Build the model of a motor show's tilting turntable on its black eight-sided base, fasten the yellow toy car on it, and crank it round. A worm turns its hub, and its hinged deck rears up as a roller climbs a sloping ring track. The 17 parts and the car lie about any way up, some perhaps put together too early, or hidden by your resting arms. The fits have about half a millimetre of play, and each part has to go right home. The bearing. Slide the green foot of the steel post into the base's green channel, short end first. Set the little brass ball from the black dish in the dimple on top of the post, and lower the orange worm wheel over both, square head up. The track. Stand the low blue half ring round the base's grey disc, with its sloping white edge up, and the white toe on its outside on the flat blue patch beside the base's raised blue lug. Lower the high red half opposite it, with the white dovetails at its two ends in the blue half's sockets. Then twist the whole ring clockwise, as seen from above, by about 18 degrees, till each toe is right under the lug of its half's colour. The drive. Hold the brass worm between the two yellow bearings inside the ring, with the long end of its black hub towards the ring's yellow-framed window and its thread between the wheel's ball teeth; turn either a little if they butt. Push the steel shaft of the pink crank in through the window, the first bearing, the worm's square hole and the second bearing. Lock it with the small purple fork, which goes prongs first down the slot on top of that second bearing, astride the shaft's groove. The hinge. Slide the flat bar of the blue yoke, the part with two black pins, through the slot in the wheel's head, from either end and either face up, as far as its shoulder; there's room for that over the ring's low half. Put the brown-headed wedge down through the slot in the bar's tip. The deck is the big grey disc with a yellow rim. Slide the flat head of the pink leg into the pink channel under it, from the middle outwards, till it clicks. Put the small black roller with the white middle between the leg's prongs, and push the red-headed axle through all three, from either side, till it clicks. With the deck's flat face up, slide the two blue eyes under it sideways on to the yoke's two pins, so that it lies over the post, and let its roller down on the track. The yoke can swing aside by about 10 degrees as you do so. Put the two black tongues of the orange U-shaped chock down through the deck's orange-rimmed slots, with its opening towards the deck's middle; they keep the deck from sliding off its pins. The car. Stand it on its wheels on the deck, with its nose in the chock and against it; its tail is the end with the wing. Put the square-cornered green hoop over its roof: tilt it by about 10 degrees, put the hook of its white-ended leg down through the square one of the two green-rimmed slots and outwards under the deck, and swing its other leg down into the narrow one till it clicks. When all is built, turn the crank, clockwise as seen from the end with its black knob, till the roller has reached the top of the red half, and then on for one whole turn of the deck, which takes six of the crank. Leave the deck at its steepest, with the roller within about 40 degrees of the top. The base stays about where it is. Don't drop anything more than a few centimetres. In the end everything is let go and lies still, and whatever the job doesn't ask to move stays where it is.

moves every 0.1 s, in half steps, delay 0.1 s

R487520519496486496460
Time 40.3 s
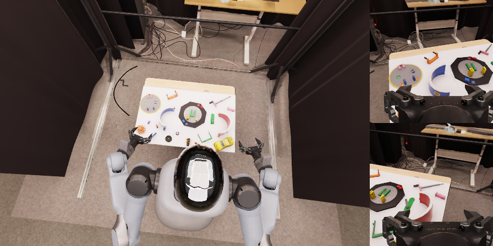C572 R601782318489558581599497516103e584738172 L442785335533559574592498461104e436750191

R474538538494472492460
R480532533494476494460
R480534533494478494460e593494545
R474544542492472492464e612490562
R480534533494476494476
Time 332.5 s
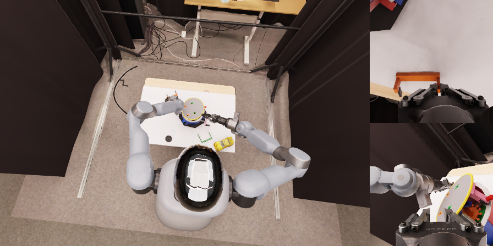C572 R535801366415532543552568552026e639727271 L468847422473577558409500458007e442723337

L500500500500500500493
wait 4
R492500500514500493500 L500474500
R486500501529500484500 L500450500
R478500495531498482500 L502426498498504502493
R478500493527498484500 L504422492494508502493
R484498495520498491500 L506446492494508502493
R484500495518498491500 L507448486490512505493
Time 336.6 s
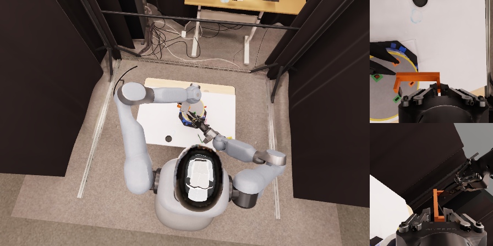C572 R510800369431501573543420542026e624749275 L493795385474593525409467527007e441677339

R491502511504500498500
R491502511504500496500
R493500510
R496500506
R498502504
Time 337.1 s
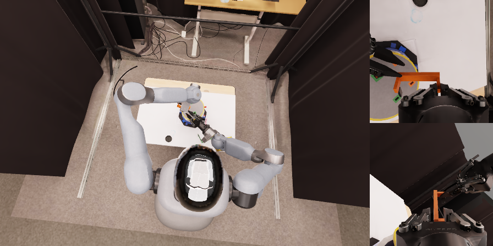C572 R508799371431500572541418540026e623750276 L493795385474593525409467527007e441677339

hold
hold
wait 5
R487502511502502500500
R477500521
R475498523
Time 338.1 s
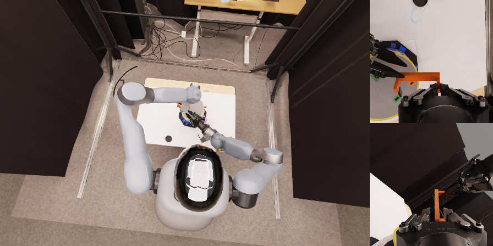C572 R506800373431501573541418539026e621750277 L493795385474593526409467527007e441677339

R485498523502500500500
R487500519
R489498515
R491496513
R493498512
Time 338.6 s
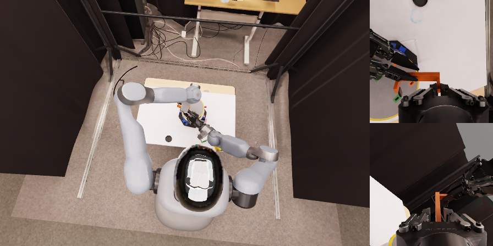C572 R501800377431500573541417539026e617752281 L493795385474593526409467527007e441677339

R496498508
R496498508
R495498510
R493498510
R498498506
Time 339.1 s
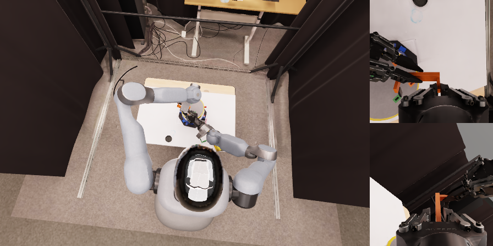C572 R499800379431500573541417539026e616753282 L493795385474593526409467527007e441677339

hold
R502498504502502500475
R502498504502502500475
R500498502500500500484
R500500498500500500493
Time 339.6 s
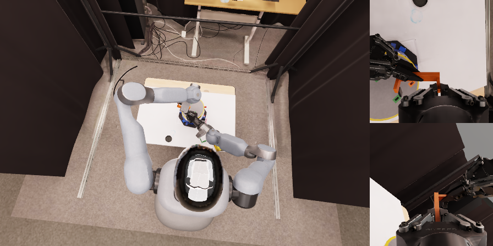C572 R499800380432499573541417538009e615753282 L493795385474593525409467527007e441677339

R500500498500500500493
R500500500500500500493
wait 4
L502500500500500500517
L502500500500500500517
L500500500500500500515
L498502500500500500506
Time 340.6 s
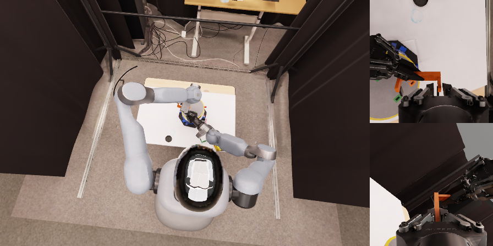C572 R499800380432500573541417538009e615753283 L493795385474593526409467527020e442677340

hold
hold
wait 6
L504476492
L511452485
L513446485500490494500
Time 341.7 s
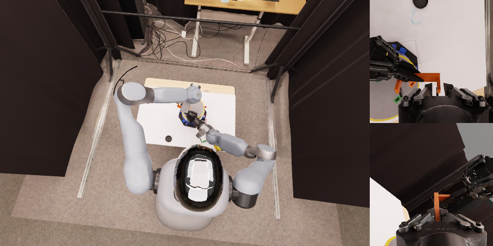C572 R499800380432500573541417538009e615753282 L493793383474593525409467527023e441676339

L505458484497482490500
L491478484495472488500
L491488486495468484500e475484489
L487496489495466482500e469488488
L483496491495466484500
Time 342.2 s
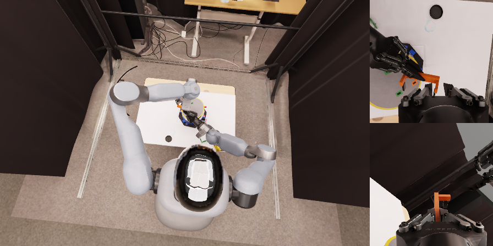C572 R499800380432500573541417538009e615753282 L493786379480597516403478507023e436671337

L485498487495464484500
L489498485495464482500
L489500485493466482500
L489500483493466482500
L489500483493466482500
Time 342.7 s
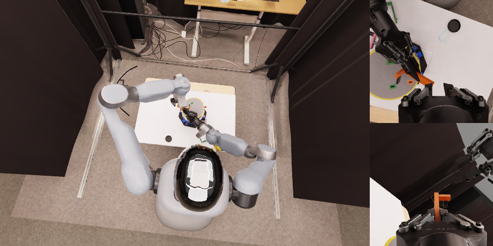C572 R499800380432500573541417538009e615753282 L489786375491599507403493476023e425672333

L489500483493466482500
L489502483493466482500
L489502483493466482500
L489500483493466482500
L489500483495466482500
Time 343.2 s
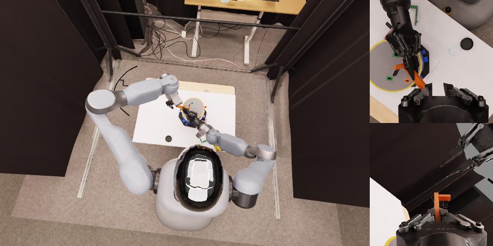C572 R499800380432500573541417538009e615753282 L486786371506600500415505447023e412676327

L489500483495466482500
L491500480493468482500
R500506502490512505493 L491500482493468482500
R498512504480524507493 L489500483493466482500
R488510497477526509493 L489500481493466482500e449536457
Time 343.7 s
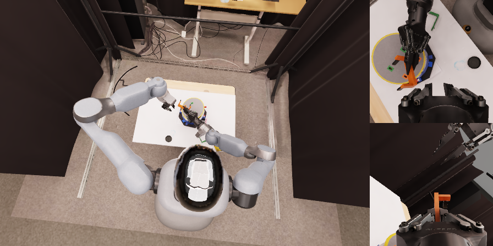C572 R501801381437502577544419539009e614755281 L483786368522598500438513423023e399680318

R488504497477526511493 L489500481493466482500e451538455
R492504498477528511493 L491500480493466482500
R492506498475528511493 L491500482493466482500
R490506499475528511493 L491500482493466482500
R492506498477528511493e456540472 L489500481493466482500
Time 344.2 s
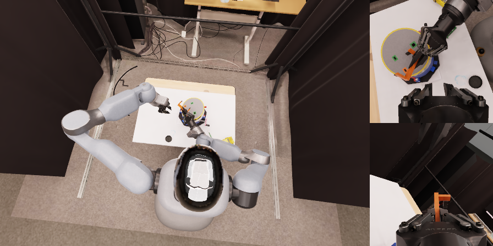C572 R500804381458517589561432542009e608762276 L480786364536593503468516407023e388687306

R492508496477526511493e450542471 L491504480493468482500
R494510498475528511493 L491508482493468482500
R494508502477528511493 L489522483493466482500
R492506500477528513493 L487534481493466482500
R496510500475528511493 L489552479493466482500
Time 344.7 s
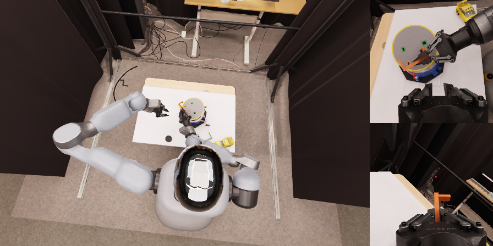C572 R499807381479534592577447537009e595771271 L477789361549587512501513401023e380693293

R494508500475528511493 L489564479493466484500
R494508500479526509493e440516507 L489568477491470484500
R496510498482522507493e455506517 L491560480493474486500e493526476
R498506502486516505493 L489550487495478490500e495522482
R496502504492508504493 L495528490496488494500
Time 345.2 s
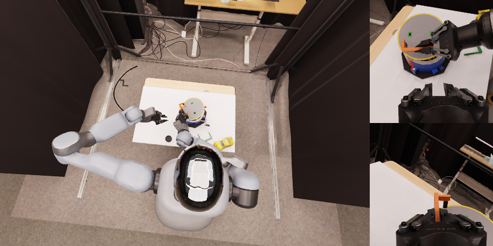C572 R498810381496550586588460527009e581776271 L474803357555580522529507405023e376698285

R502506506496506502493e502490528 L498522494498492494500
R504514504496506500493e508486534 L496522498498490494500
R504510506498504500493 L494528492496490496500
R502512504 L496520496498490496500
R500510502496502502493e509488525 L498516494498492496500
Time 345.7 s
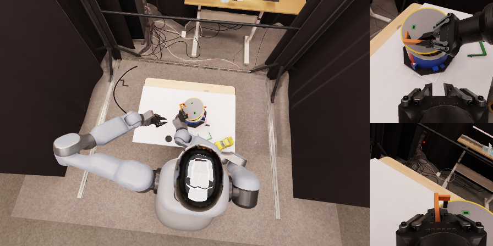C572 R499812382500554584590463524009e579775276 L473809356557578526538503408023e376700284

R500510500e512484533 L498514494498494496500
R502500506 L496514496
R502506502498502500493 L496514498500494498500
R502508502e506484530 L498514498500494498500
R500506502e510478539 L500510494498496498500
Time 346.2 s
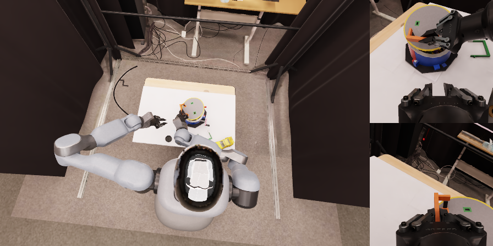C572 R499815381500556583591465523009e581773279 L472812356557577529543502410023e376701284

R502498506 L500504496
hold
hold
hold
R502504502500502500493
R506510502500504500493
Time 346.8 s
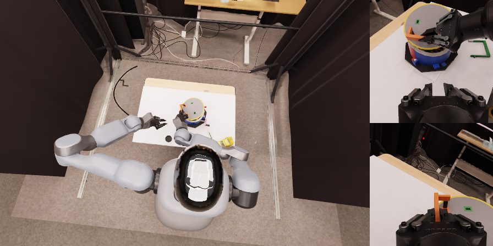C572 R499815382501556583591465523009e582770284 L472813355557577529544501410023e376701284

R504508500e503486524
R502508498e510480529
R502504506
R502510502
R504512500
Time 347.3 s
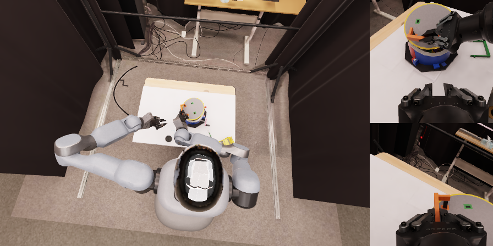C572 R500817382502556583591465521009e583768288 L472813355557577529544501410023e376701284

R504512502e507484522
R504512502e509482525
R504510504
R504510502
R504512500
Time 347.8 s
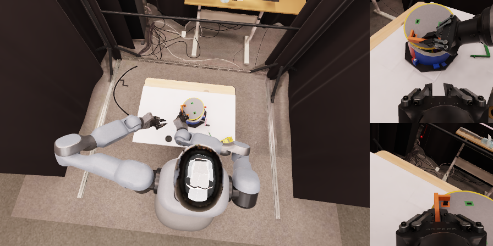C572 R501819382502556583591465522009e584766290 L472813355557577529544501410023e376701284

R504510500
R504510500e505488516
R504510500e505488518
R502508504
R502510502
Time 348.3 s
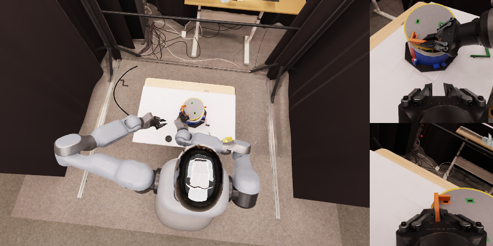C572 R502822382502556583591465522009e585764292 L472813355557577529544501410023e376701284

R502506500
hold
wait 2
R500502500500500500517
R500502500500500500517
R500502500500500500514
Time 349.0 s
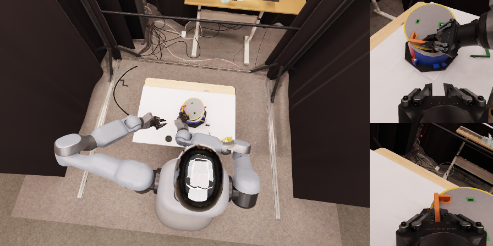C572 R502822382502556583591465521015e585764292 L472813355557577529544501410023e376701284

hold
hold
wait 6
R497478490
R493454480
R510444467496488498500
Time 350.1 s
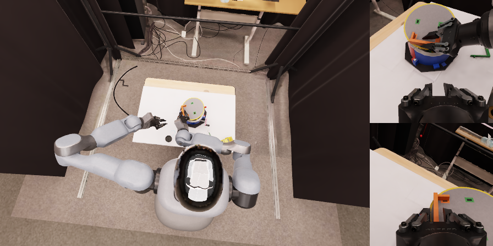C572 R502820381502556583591464521024e588763292 L472813355557577529544501410023e376701284

R532448460492478498500
R556458465492472496500
R550464463492468496500e617416511
R540476472494476496500e587420521
R541474476494476498500
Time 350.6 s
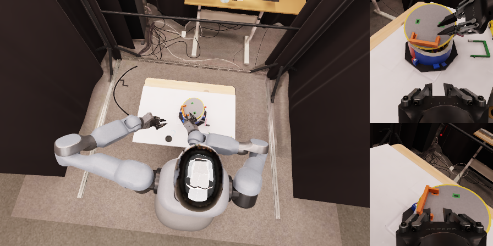C572 R512812372488562577583464542024e608752291 L472813355557577529544501410023e376701284

R546480465490470497500
R549482477494478494500
R541484476494476496540e564414496
R548492465490470497540e571396488
R553488483496478494540
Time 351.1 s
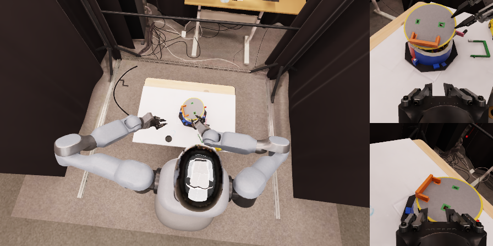C572 R523810364472569567570467563044e626733290 L472813355557577529544501410023e376701284

R545490477494478496533
R548496465490470497522
R551494479494480496511
R549494479494480496500
R550496465492470496500e532436462
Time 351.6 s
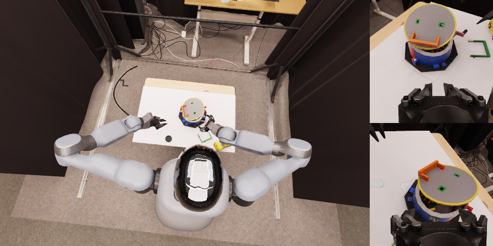C572 R535809357461574555553470579086e639715282 L472813355557577529544501410023e376701284

R553496481496480496500e524448469
R551496483494480494500
R554496469490472495500
R553494487494480496500
R551498485494480496500
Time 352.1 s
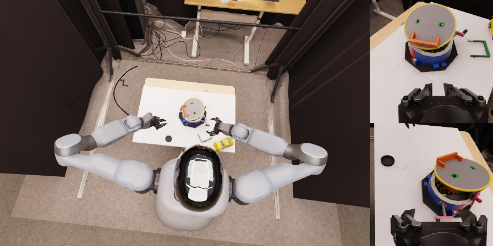C572 R547809349453579538532475591086e645704273 L472813355557577529544501410023e376701284

R554498471492472494500
R553498483494480494500
R551498485494480496500e507496476
R556502471492472496500e507498476
R551504483494482496500
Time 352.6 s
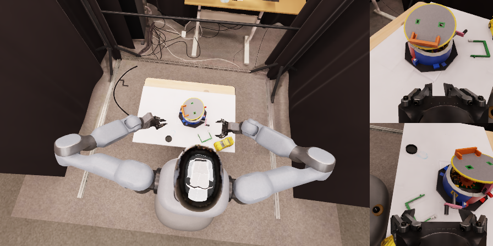C572 R558809341448583520509482598086e647700267 L472813355557577529544501410023e376701284

R547512485494482496500
R551522475492474496500
R553524481494478494500
R547532485494482496500
R543542481494480496500
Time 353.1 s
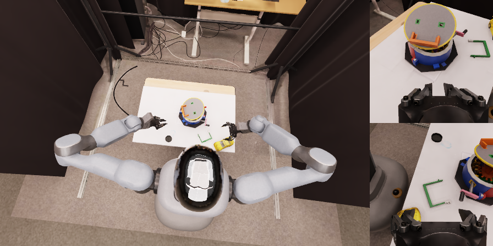C572 R570814334448585504489489599086e647700267 L472813355557577529544501410023e376701284

R551554475492478494500
R531534484494488496500e495518510
R529536490496490498500e495522510
R531544486496484498500
R537550482494484496500
